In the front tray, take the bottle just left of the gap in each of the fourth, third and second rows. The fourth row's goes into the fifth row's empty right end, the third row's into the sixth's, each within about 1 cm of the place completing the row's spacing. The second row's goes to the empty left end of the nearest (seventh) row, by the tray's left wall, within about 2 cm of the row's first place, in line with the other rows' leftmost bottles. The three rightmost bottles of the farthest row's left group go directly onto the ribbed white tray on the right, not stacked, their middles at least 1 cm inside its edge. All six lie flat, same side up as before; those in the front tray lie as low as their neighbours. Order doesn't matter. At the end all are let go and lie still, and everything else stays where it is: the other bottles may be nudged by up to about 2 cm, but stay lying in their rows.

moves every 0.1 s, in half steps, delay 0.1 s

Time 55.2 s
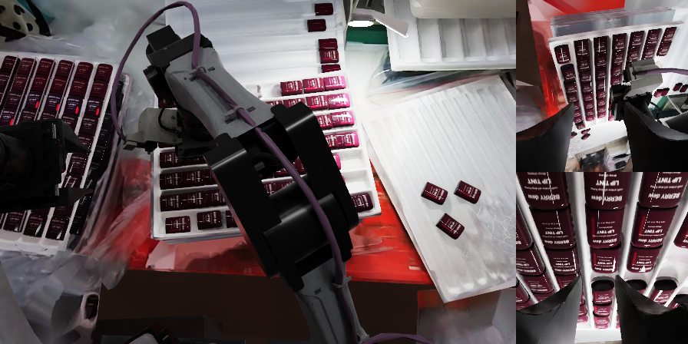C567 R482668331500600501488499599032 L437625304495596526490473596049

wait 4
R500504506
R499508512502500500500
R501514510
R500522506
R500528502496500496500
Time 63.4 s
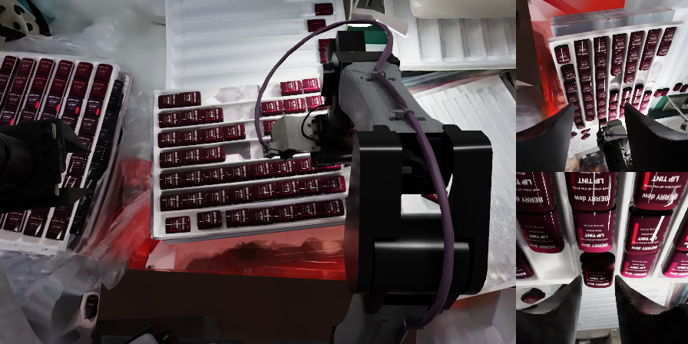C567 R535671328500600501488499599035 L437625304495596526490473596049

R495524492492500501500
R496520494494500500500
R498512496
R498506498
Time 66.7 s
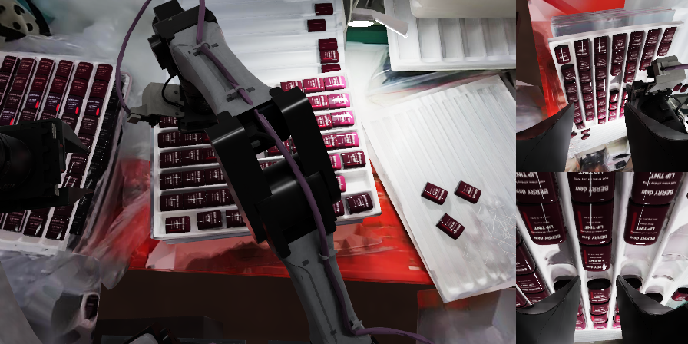C567 R482669343500600502489498599034 L437625304495596526490473596049

hold
hold
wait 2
R498504498498498498500
R494510494
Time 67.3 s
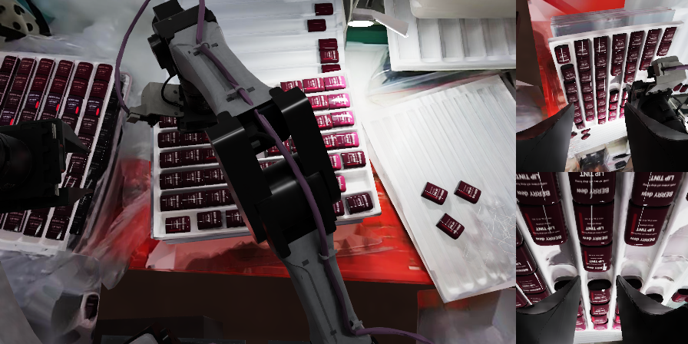C567 R481669343499600502489498599034 L437625304495596526490473596049

R494516496
R496518496498498498500
R502522496496498496500
R504524496
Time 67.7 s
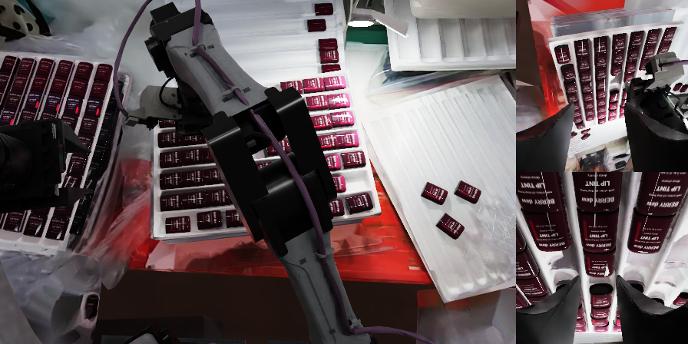C567 R480670342500600500488500599034 L437625304495596526490473596049

R502522498496500498500
R502518500
R500518500
R500514502
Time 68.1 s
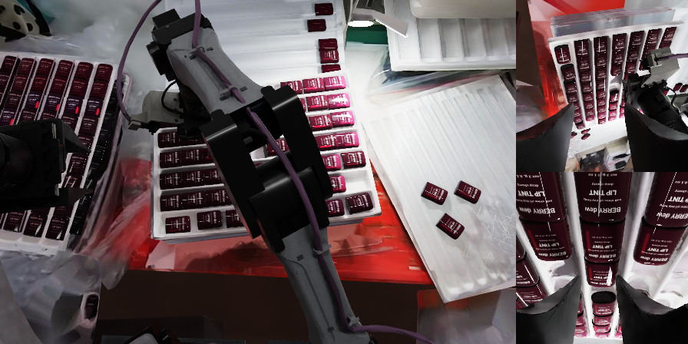C567 R481673341501600497488503599034 L437625304495596526490473596049

R500508502
R502508500
R502508500
R502508500
R502508500
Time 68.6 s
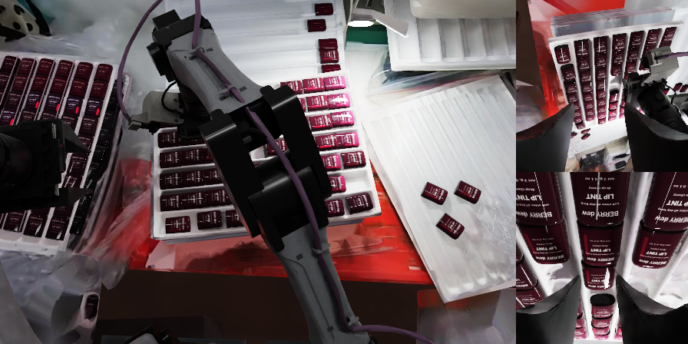C567 R480674342501600498488502599034 L437625304495596526490473596049

R504508498
R504508496
R504506494
R504506496
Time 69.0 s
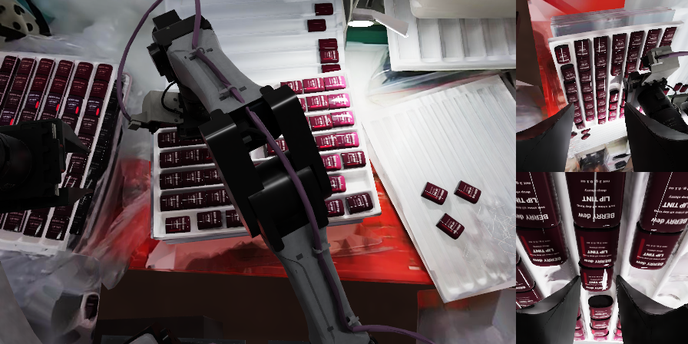C567 R480674342501600499488501599034 L437625304495596526490473596049

R504504496
R504504496
R504504496
R504504496
R502502498498500498488
R500498500498500498488
R498498502498498498493
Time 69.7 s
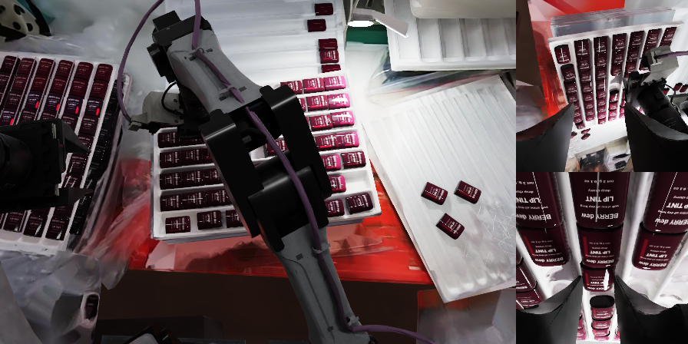C567 R480674342501600498488502599029 L437625304495596526490473596049

R498498504500500498493
R496498506500500500493
R496498506
R496498506
R498498506
R498498506
R498498506
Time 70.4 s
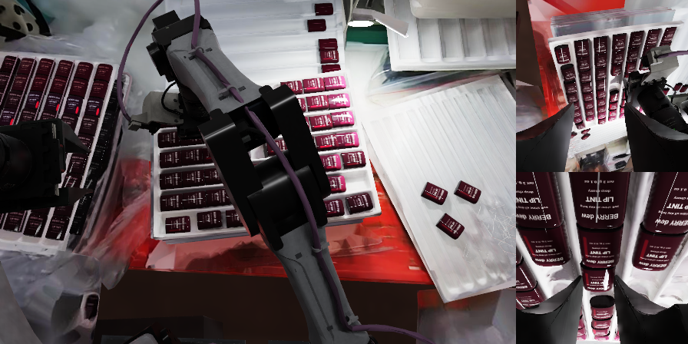C567 R480674342501600497488503599029 L437625304495596526490473596049

R498498506
R498498504
R498498504
hold
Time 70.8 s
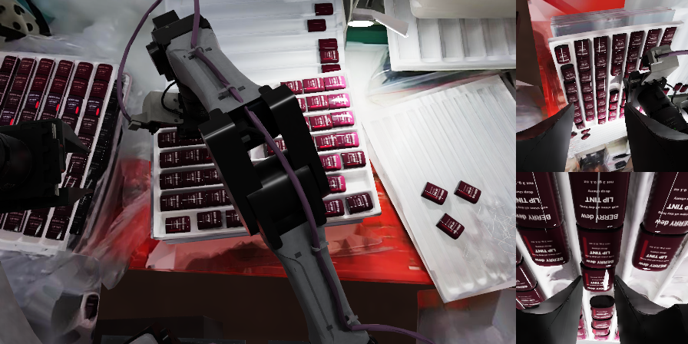C567 R480674342502600497488503599029 L437625304495596526490473596049

hold
hold
hold
R498480504506498502490
R496462506510500503490
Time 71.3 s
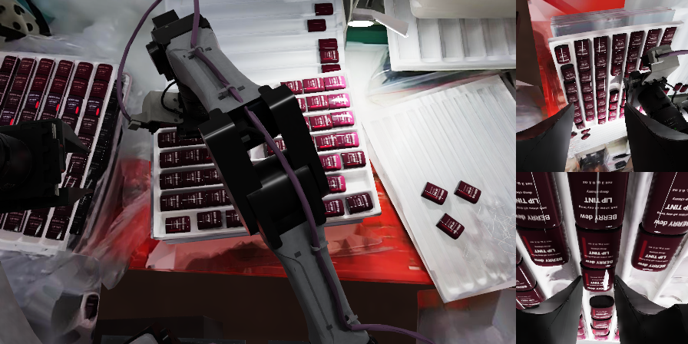C567 R480674342502600497488503599029 L437625304495596526490473596049

R495434510516500507490
R493408514523500511490
R503388512527500512490
R511376509529500514490
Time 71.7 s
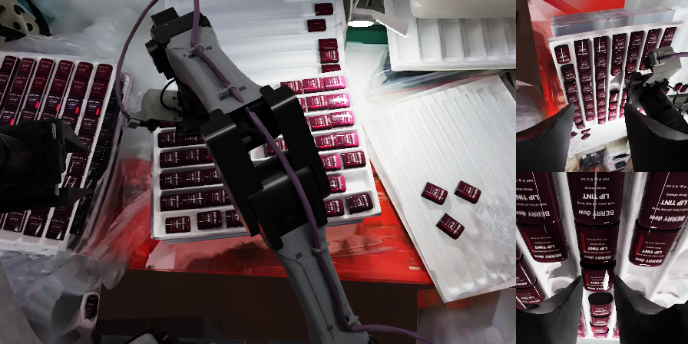C567 R480671343500600499488501599029 L437625304495596526490473596049

R551404483519500509490
R588440462508500503490
R630466441500500498490
R650474432498498498490
